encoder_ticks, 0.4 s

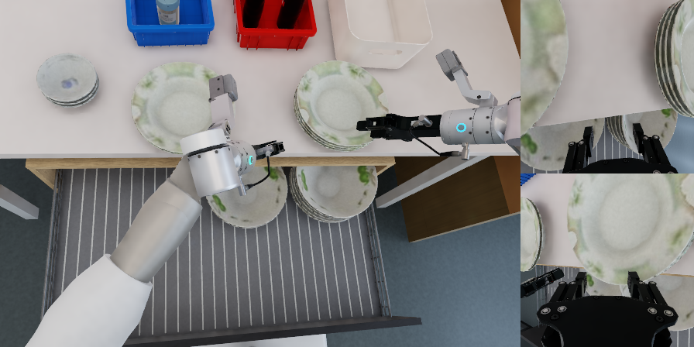R joints 38 53 -46 -98 130 46 -38, 451 -141 111, 29 57 -77, 0 -81 -59, 47. L joints -15 25 33 -101 -103 38 52, 430 54 38, 39 -45 -80, 9 -85 52, 49. Camera 150 195 728, 32 -18 -93, -5 -98 17
2475,2648,1521,937,3527,2575,1615,47,1876,2337,2423,898,876,2482,2644,49

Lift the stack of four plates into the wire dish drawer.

2554,2610,1513,1056,3536,2680,1573,52,1741,2249,2438,1012,822,2558,2723,53
